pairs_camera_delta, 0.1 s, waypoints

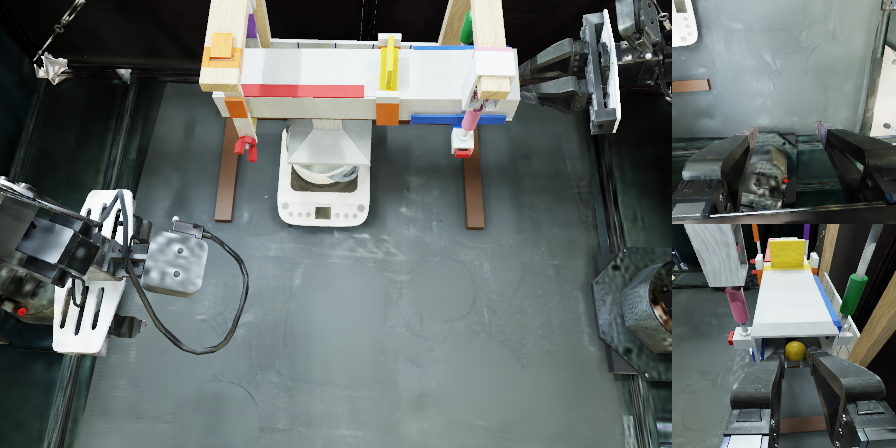R 232 -179 671, -96 3 27, 6 -94 33, 19. L -211 73 569, 15 37 92, -5 93 -36, 59. Camera 836, 0 -36 -93

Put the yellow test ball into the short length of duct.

R: position x=-8 y=+2 z=+6 rotation rx=-0.3 ry=+0.2 rz=-0.1 grip=-14 | L: position x=+0 y=+0 z=+0 rotation rx=+0.4 ry=+0.4 rz=+0.3 grip=+1
